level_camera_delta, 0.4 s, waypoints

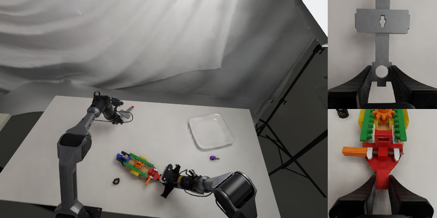R 12 890 282, -65 68 33, 45 0 89, 18. L -263 841 599, 9 98 19, 82 4 -57, 30. Camera 919, 2 77 64, 100 -3 0

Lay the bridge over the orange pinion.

R500500501500501500485 L530470450498539504489
